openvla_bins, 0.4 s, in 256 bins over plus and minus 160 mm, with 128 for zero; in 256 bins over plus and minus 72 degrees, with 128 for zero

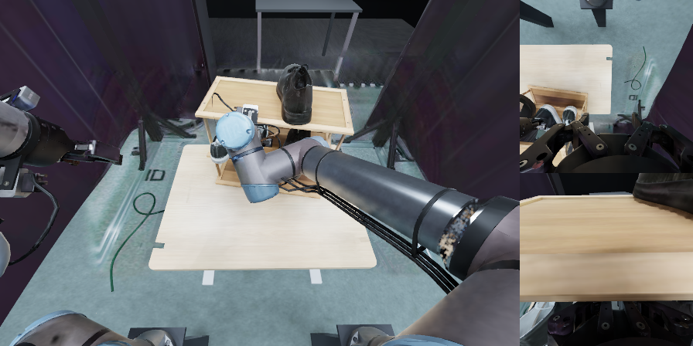R -17 -107 702, 11 -7 99, 99 14 -10, 12. L -355 -28 443, -2 16 99, -100 -1 -2, 87. Camera 746, 1 -61 -79

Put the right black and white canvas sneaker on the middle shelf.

128 128 125 128 128 128 0 128 128 128 128 128 128 254
